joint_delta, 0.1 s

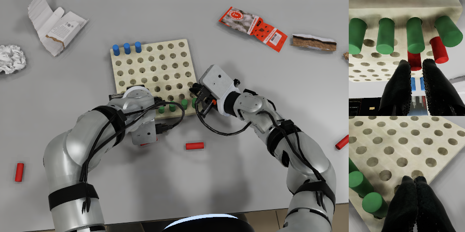R joints -44 -33 73 47 62 -4 22, 401 -61 23, 59 63 -50, 74 -68 1, 0. L joints -86 23 -119 27 27 -7 -35, 386 72 47, 47 7 -88, -7 100 4, 12. Camera 7 31 963, 34 -4 -94, -11 -99 0

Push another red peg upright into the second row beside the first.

R499500505497502517500500 L519506487431539600481488
